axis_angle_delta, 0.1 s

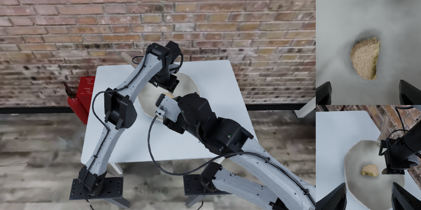R 202 -70 279, 73 44 -52, 68 -53 50, 54. L 408 -65 127, 13 -8 -99, -54 -84 0, 77. Camera -138 -33 829, 54 0 -84, -3 -100 -2

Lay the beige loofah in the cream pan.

done
